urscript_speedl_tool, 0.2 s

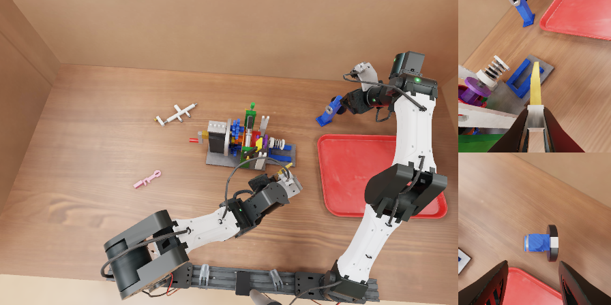R 394 687 487, -26 82 50, 88 0 47, 49. L 157 759 245, 48 53 70, 56 43 -71, 14. Camera 868, 1 92 40, 100 -2 0

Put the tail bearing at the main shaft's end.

speedl(in_tool([0.000, 0.000, 0.000, 0.00, 0.00, 0.00]), a=5) # right
rq_move(122) # right
speedl(in_tool([-0.035, 0.039, 0.013, 0.23, -0.21, -0.62]), a=5) # left
rq_move(255) # left
